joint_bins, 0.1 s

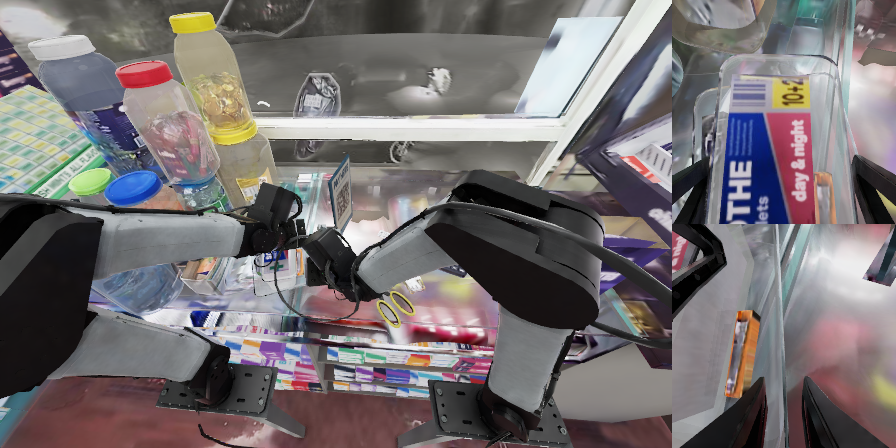R joints 57 108 46 17 14 38, 273 96 25, 58 45 -68, 33 -89 -30, 28. L joints -20 78 34 -9 -22 -26, 325 198 76, 65 16 -74, 23 -97 0, 98. Camera -81 -4 559, 68 9 -72, 8 -100 -4

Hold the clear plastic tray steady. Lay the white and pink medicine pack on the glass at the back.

128 130 129 129 128 128 73 128 129 126 131 128 128 255
